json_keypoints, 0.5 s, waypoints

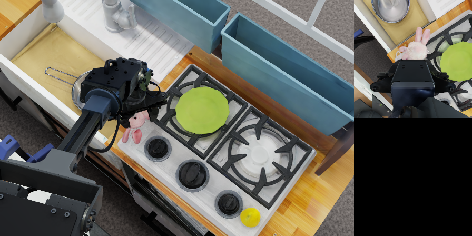R 255 112 67, 2 1 -100, 84 -54 1, 36. Camera 79 -118 753, 29 24 -93, 64 -77 0
{"arm": {"points": [252.3, 110.5, 186.8, 231.7, 126.9, 66.4, 278.7, 96.4, 67.2]}}

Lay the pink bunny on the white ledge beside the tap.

{"arm": {"points": [322.8, 146.4, 171.1, 326.7, 159.0, 51.4, 334.3, 140.5, 51.4]}}
